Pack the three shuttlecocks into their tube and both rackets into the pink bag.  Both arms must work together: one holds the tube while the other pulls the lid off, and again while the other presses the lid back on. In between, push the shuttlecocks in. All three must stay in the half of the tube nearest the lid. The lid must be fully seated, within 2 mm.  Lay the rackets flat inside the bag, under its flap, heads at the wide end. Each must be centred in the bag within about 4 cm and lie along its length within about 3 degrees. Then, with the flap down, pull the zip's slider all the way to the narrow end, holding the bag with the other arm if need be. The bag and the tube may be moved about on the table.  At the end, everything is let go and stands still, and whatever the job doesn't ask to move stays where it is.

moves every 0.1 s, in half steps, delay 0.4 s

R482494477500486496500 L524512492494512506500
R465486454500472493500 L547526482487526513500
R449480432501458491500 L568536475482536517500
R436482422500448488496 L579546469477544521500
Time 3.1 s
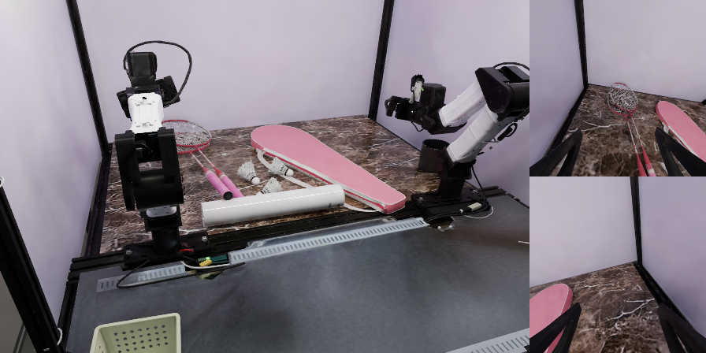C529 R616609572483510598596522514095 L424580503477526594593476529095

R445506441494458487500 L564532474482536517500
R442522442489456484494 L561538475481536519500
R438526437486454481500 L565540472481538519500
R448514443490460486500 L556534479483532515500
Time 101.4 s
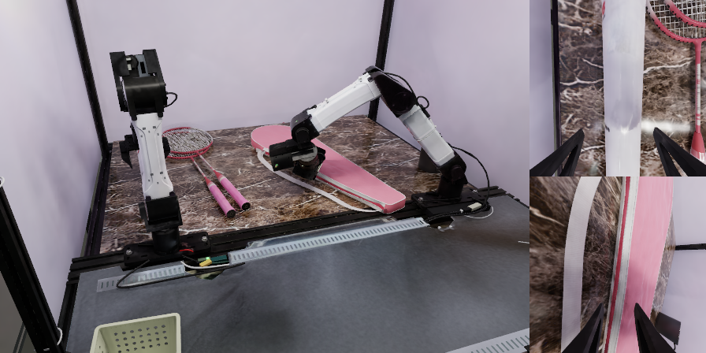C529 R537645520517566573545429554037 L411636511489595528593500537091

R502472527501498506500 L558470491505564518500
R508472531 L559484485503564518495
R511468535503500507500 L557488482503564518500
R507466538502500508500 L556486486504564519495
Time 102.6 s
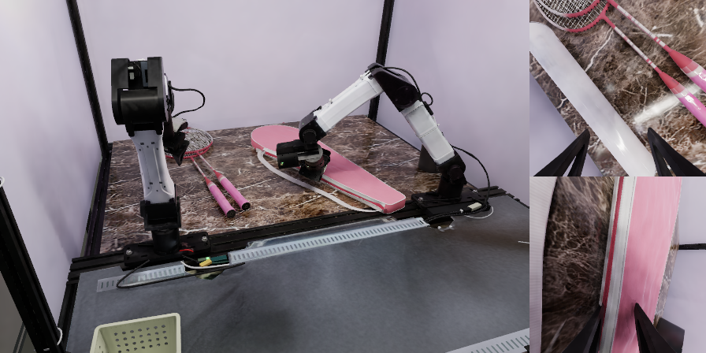C529 R543650527518567572544429555036 L430628503494594533593517467075

R503462518476504516500 L554490482503564518500
R502470515469506516500 L555490480503564518495
R501474513467504519500 L555492480503562518500
R499478509464504520500 L553492479504562517495
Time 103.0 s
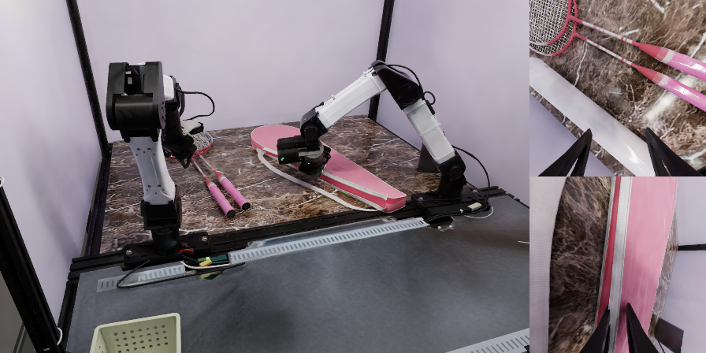C529 R543647527516568572545430555017 L438628501497594535579524444069

R497478508463504521500 L553492479504562517500
R496476507463504521500 L552492478504562517494
R494478506463502521500 L553492479504562517500
R495478504462502523500 L553492479504562517495
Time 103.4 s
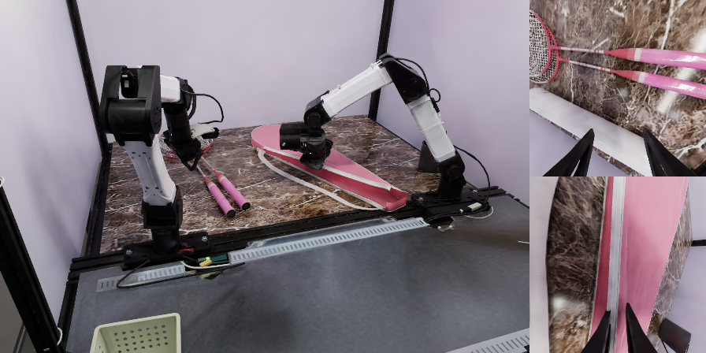C529 R544645529515577562551440562016 L445628498500594535558528424064

R493478503463500524500 L553494477503560518500
R493478503463498524500 L553494477503560518495
R492478505463498524500 L553494477504560517500
R492480505462496526500 L550492477504560517495
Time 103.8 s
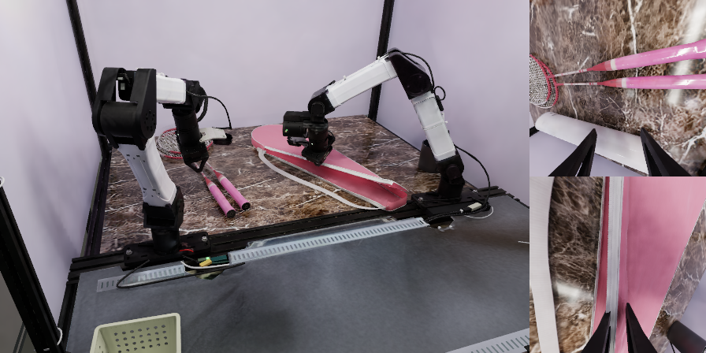C529 R545645530512587548557455568016 L453628495503594535533532411057

R492480505462496526500 L550492477502560515500
R491478504464496527500 L551492476502562515495
R489478502464496527500 L552492478502562515500
R490478501464496527500 L551494480504562517495
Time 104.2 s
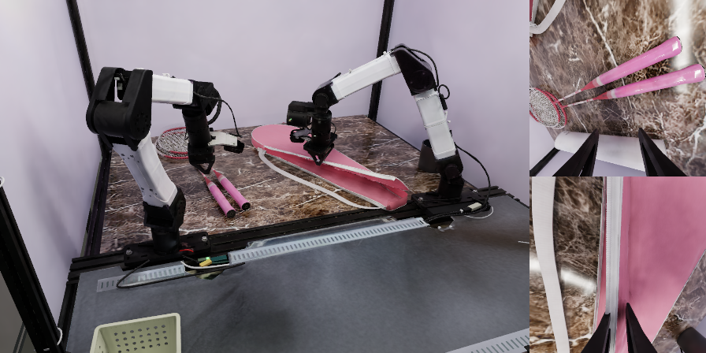C529 R546645531507595532562471573016 L461628492505594533505533406052

R490480501463494529500 L551496483504560517500
R490480501465494530500 L549502486504560517500
R490482501465494530500 L545506488502560515500
R488482500467494533500 L543512492503562514500
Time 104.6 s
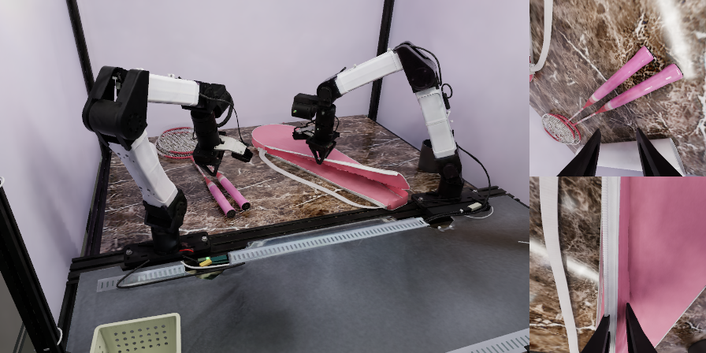C529 R546644532500598517565486575016 L467628489507595531481532407047

R488482500469494535500 L542516493503562514500
R487482499476494530500 L541518495505560510500
R483478496485492524500 L538522496505554510500
R479474499493492519500 L533522497505546508500
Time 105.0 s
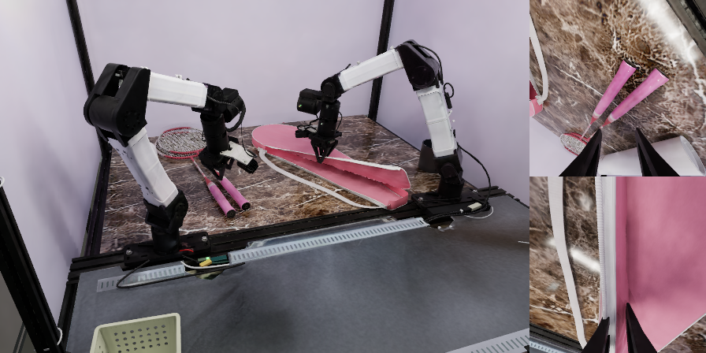C529 R547644533491600500567506574016 L473631485508596527451527417044

R479474499496492517500 L527514498506536506500
R482474503498494515500 L524512499505532503500
R483474504499494516500 L523510498505530503500
R485476505500496514500 L523512498505530503500
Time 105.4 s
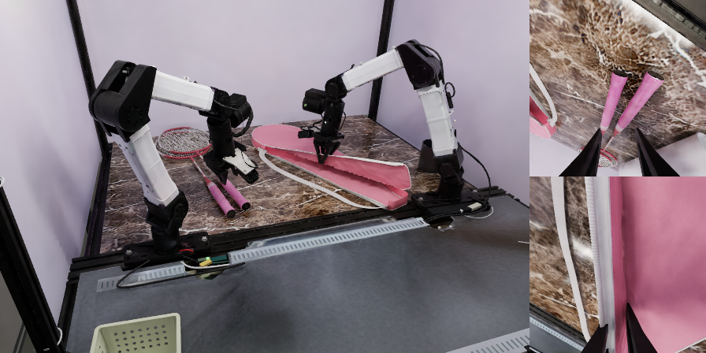C529 R548645533484598489566519573016 L477634484508597525431523432044

R489478507502498511500 L524514496502530504500
R491482506503500507500 L524512496502528504500
R497490505 L520508498503522502500
R500498504 L518504497503516499500
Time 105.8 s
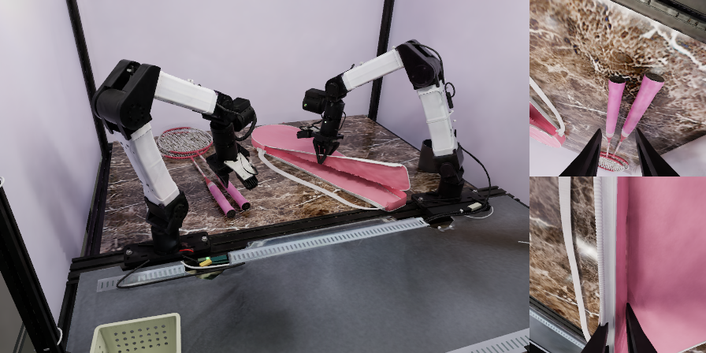C529 R547645532482597486564523574016 L479636483508597524422521441044

L514500500504512498500
L513498499504510498500
L513498499503510499500
L511498498503510499500
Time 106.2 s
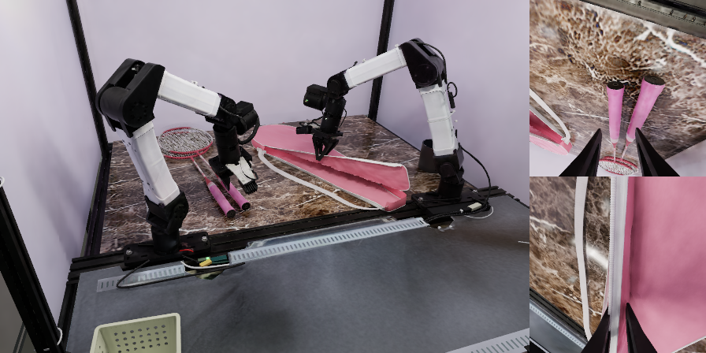C529 R546642532478597487562525574016 L480638483508597523417519448044

L511498498503508499500
L507498500
L504498500
hold
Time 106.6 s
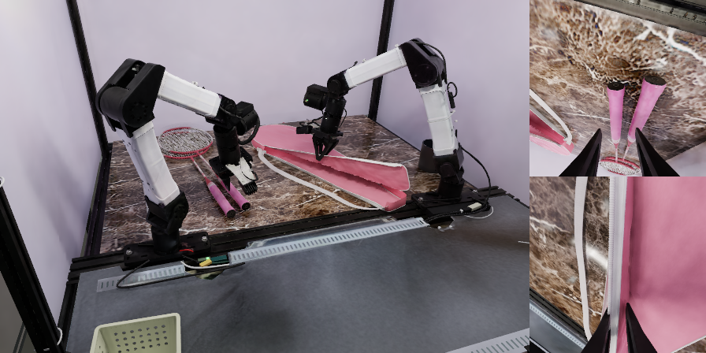C529 R546642532478597487562525574016 L481639483508597524416520450044

hold
hold
hold
R503502499498500499494
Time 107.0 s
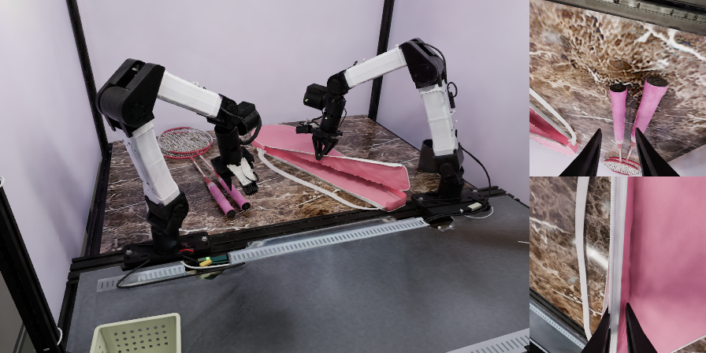C529 R545642532477596487562525574016 L482639483509597524414520452044

R501502498498500499494
hold
R502504497
R502504497
R502504497
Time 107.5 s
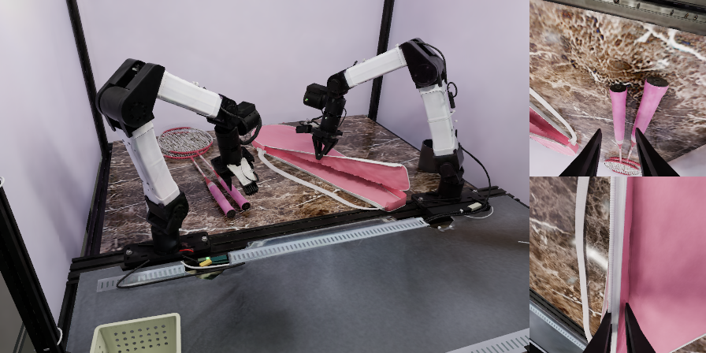C529 R545642533477597488562524574012 L482638483509597524414520452044

R502504497
R502504497
R502504497
R501504498
R501504498
R501504498
R501504498
hold
R501504498
R501504498
R501504498500500500490
R501502498500500500490
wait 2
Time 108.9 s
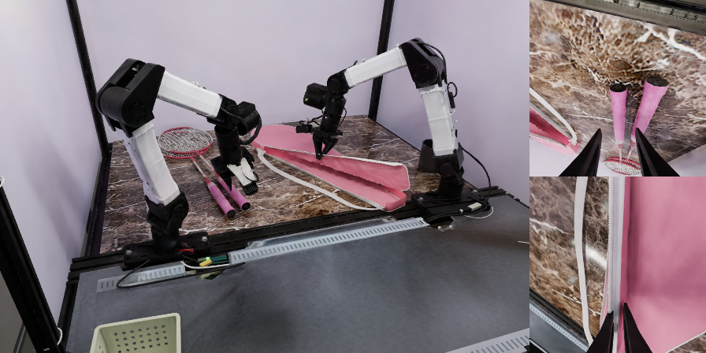C529 R545642533477597487562524574010 L482638483509597524414520452044

hold
hold
R498502499500510500499
R496502500500520500499
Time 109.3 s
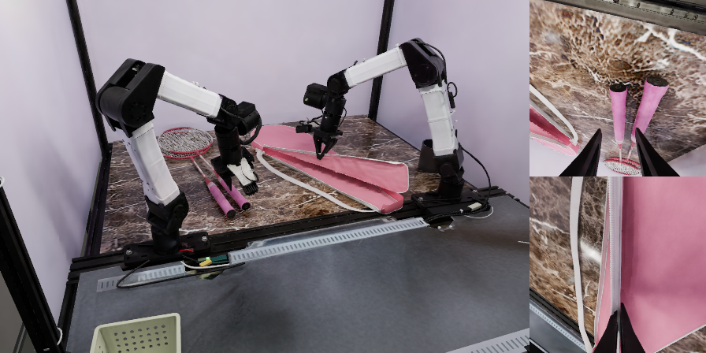C529 R545642533477596487562525575002 L482638483509597524414520452044

R492502502500528500499
R492502502500534500499
R494502506501538498499
R495502504501540498499
R494500501502540497499
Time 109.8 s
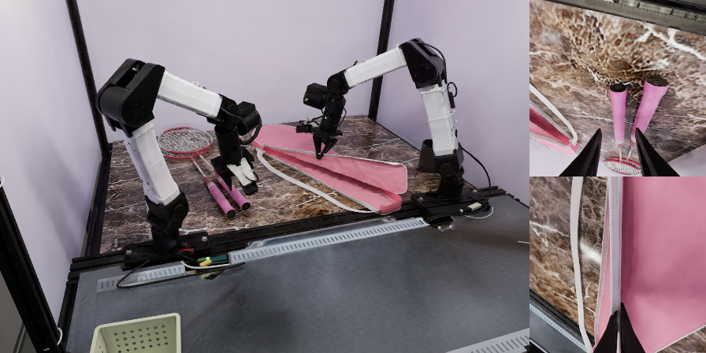C529 R545642533476596488565525572002 L482638483509597524414520452044

R496500502502540497499
R498498503503542495499
R500498504503542495499
R505498503503534495499
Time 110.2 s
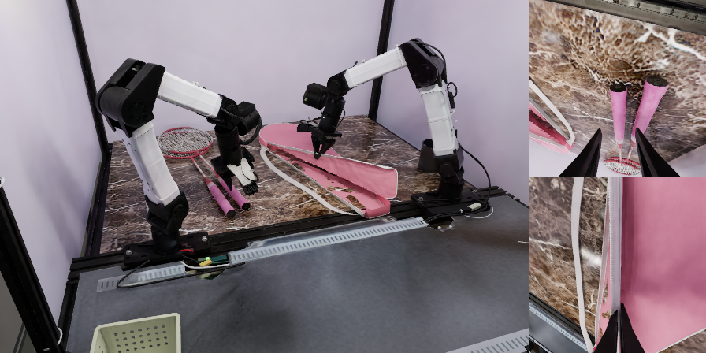C529 R543642534473596490574527562001 L482638483509597524414520452044

R507498500503524495499
R510498499503514495499
R511498498503510495500
R511498498503508495500
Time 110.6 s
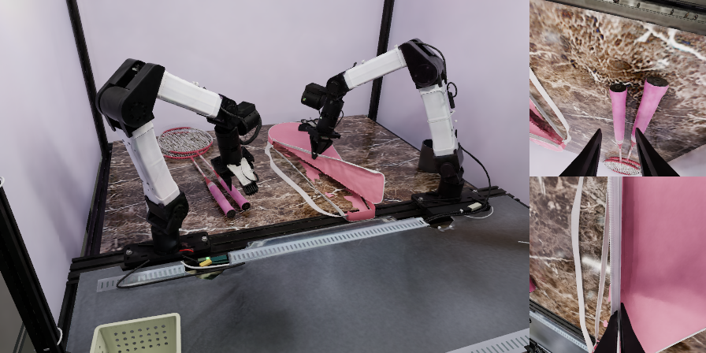C529 R541642534472596494583527549001 L482638483509597524414520452044

R511498498503508495500
R511496498503506495500
R508498498
R506498499
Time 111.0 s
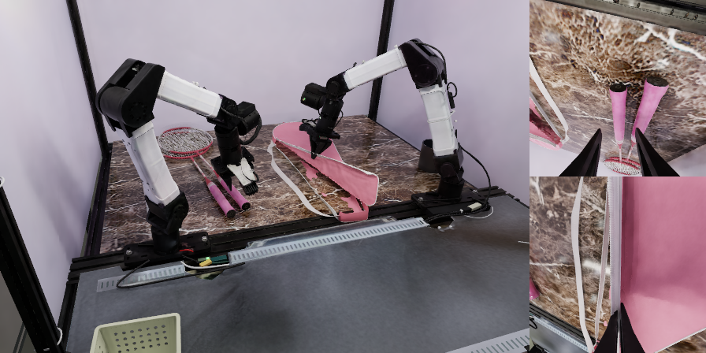C529 R541642535472596495585527544001 L482638483509597524414520452044

R504498498
hold
hold
hold
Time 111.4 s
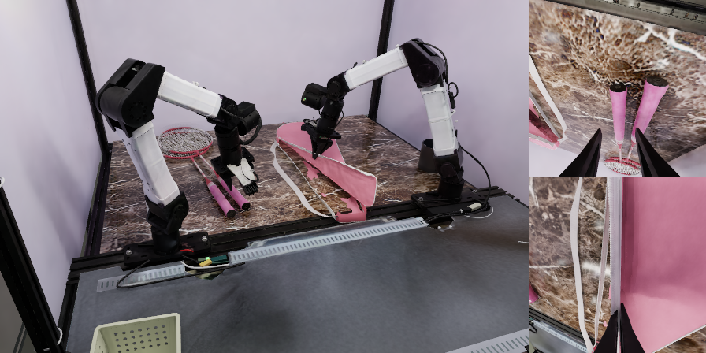C529 R542642535474596497587525541001 L482638483509597524414520452044

hold
hold
R498496499
R497494501
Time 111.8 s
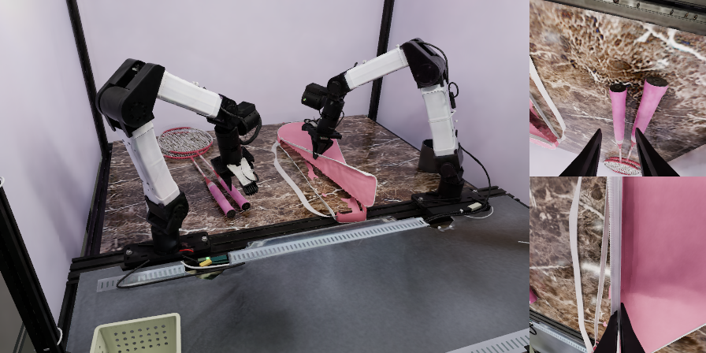C529 R542642535475597497588524541001 L482638483509597524414520452044

R497494501
R497494501
R497494501
R497494501
R496494500
R494494501
R494494501
R494494501
R494494501
R494494501
R494494501
R494494501
R494494501
R494494501 L502524504501502498500
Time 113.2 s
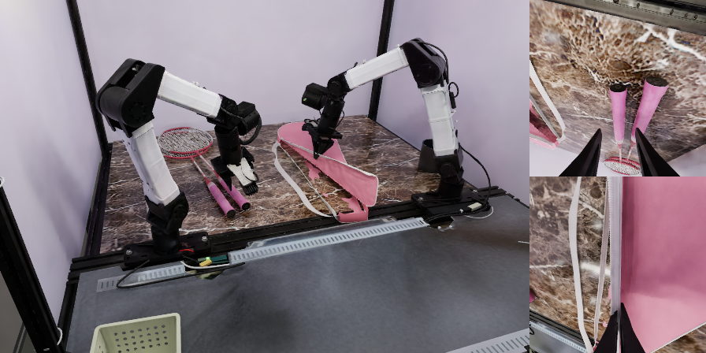C529 R543642535475597498588523542002 L482638483509597524414520452044

R494494501 L502546508501506498500
R496496502 L504564512
R494496501 L501580513
R496498502 L504582517
R496498502 L504576519
R496498502 L501556517
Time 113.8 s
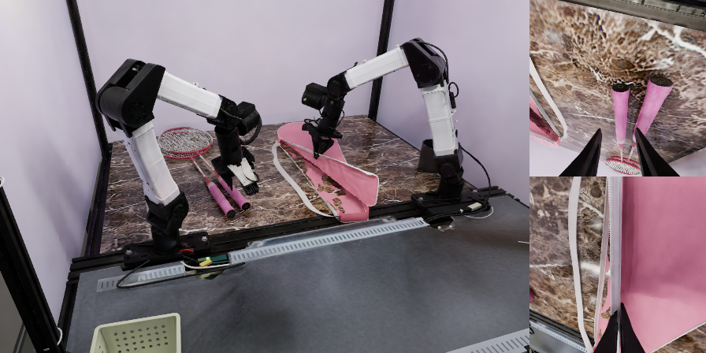C529 R543642535476597497588523542001 L483640484511596526414522453044

R496498502 L498538511
R496498502 L496524507501500498460
L493522500500500500460
L489524498497500501472
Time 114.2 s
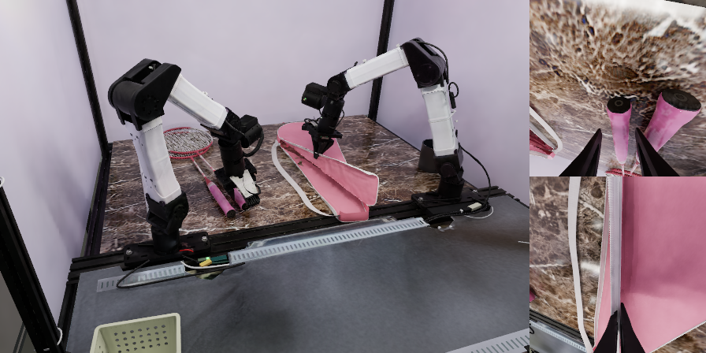C529 R543642535476597497588523542001 L484649485510596525413520455044

L487524494496500502478
L487524494495500504478
L486524491494500506478
L487488483494500506490
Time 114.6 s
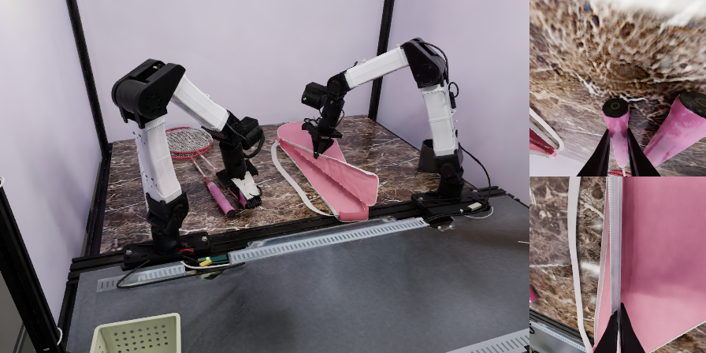C529 R543642535475597498588523542001 L485650487511596527414523455022

L490454479494500506490
L492408471494500506490
L499364471
L517348451501502498490
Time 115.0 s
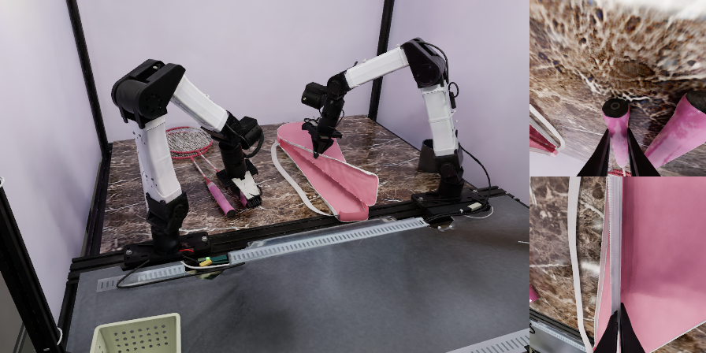C529 R542642535475597497588524542001 L485650488513595528414524455022

L526360422
L517412395498504503490
L508452391497502505490
L500474403500498507490
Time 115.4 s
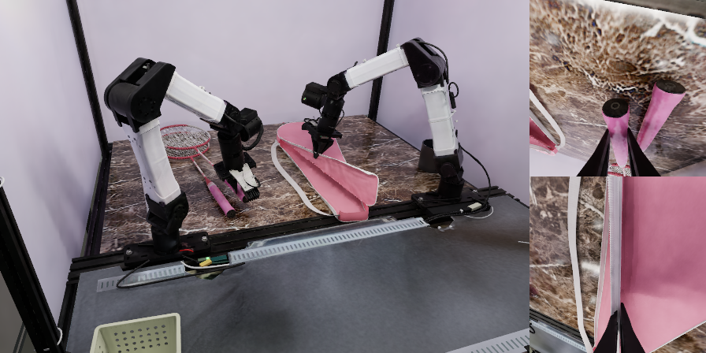C529 R542642535475597497588524542001 L484640485510596525413521455022

L497480437504494505490
L497486437505492503490
L497492434505492503490
L501492420507494504490
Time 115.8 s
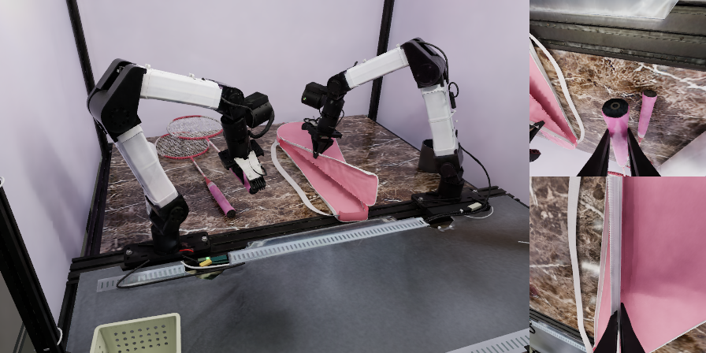C529 R542642535475597497587524542001 L490628470514597522410522462022

L500490436506494502490
L499490442507492500490
L499490442507490500490
L504490427509494501490
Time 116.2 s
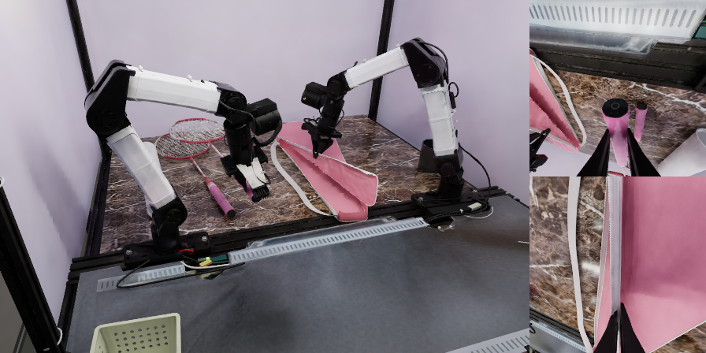C529 R542642535475597498587524542001 L492627458513597522409520464022

L500492441508494503490
L504492446508492503490
L510490447509494501490
L521486433510498499490
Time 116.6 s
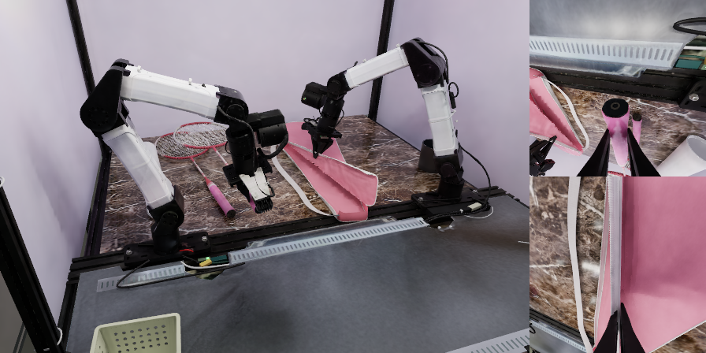C529 R542642535475597498587524542001 L495627446513597521408520467022

L523480446508500495490
L532478449507500493490
L536480447507502493490
L546482432509508494490
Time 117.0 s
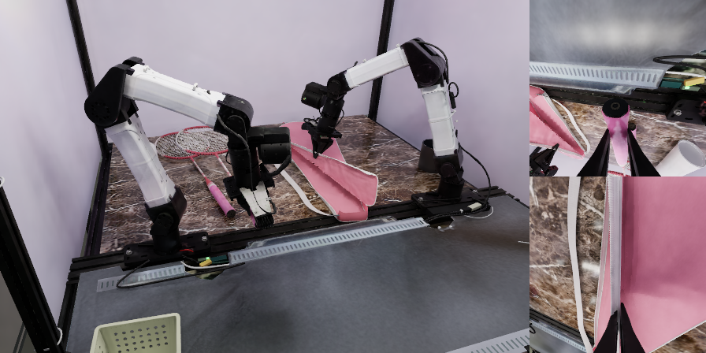C529 R542642535475597498587524542001 L495630435511597522406517470022

L541482443507508493490
L544482445506510490490
L550482447505512489490
L560484432506518490490
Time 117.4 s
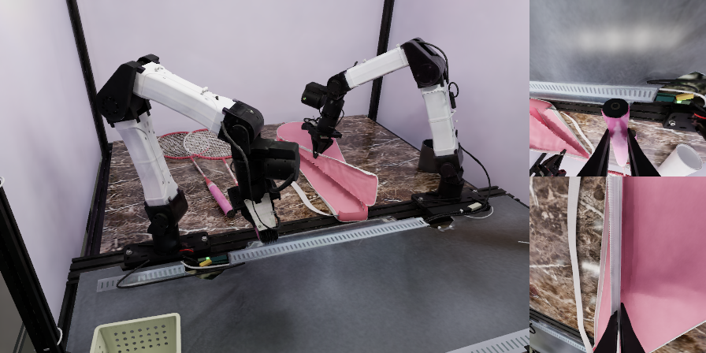C529 R542642535475597498587524542001 L499631425511597522405516474022

L554484442505516489490
L558500457503514488490
L566512471501512487490
L571518474502512489490
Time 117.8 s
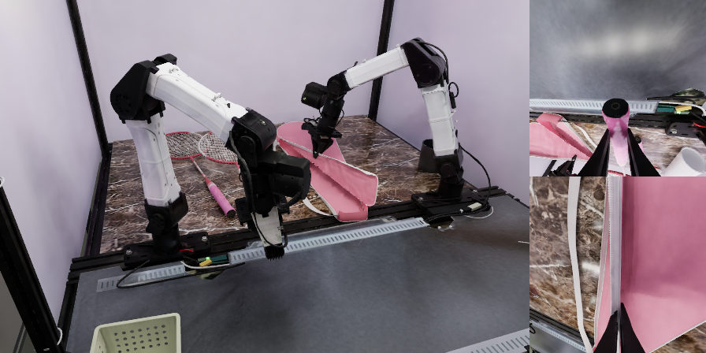C529 R542642535475597498587524542001 L503632415511597522403515482022

L569526477500512488490
L559522485497508486490
L549518493497506486490
L539516499496504491490
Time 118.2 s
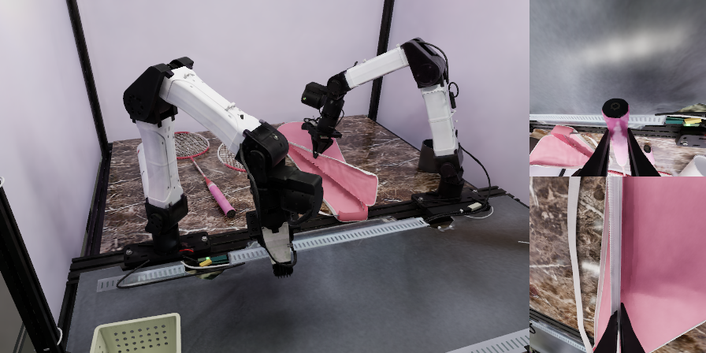C529 R542642535475597498587524542001 L509636408513597521402516489022

L522522502499504494490
L512524503
L506520502
L507516500498502499490
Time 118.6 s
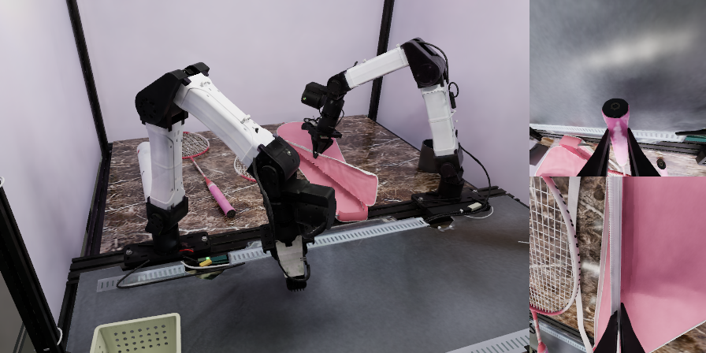C529 R542642535475597498587524542001 L517641405518597519402519492022

L509514501
L506514502
L505514503498500499490
L503508502
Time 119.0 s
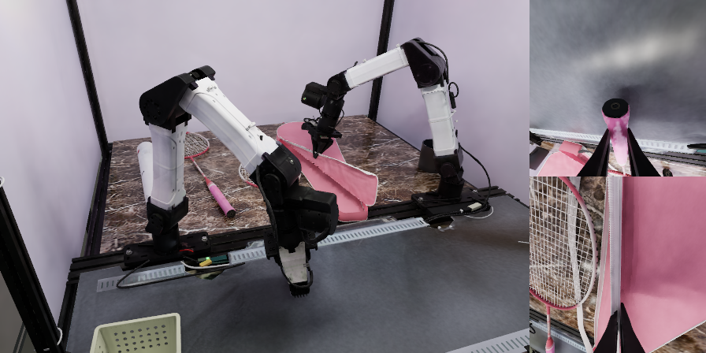C529 R542642535475597498587524542001 L518646406519597518402520493022

L507502500
L508498498
L507498497
L507498497
